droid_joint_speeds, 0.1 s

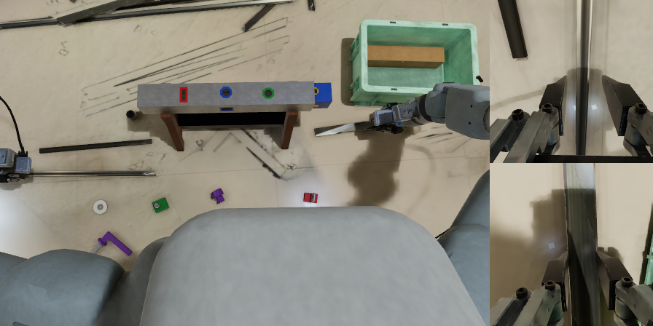R joints 4 49 -118 51 38 23 -18, 409 -388 14, 8 27 -96, 99 12 12, 25. L joints 38 -23 38 -44 9 -24 41, 271 676 62, 0 0 -100, -100 0 0, 32. Camera 101 26 1196, 16 0 -99, -2 -100 0

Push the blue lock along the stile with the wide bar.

[0.00, 0.00, 0.00, -0.01, 0.00, 0.00, 0.00, 1.00, 0.00, 0.00, 0.00, 0.00, 0.00, 0.00, 0.00, 0.68]
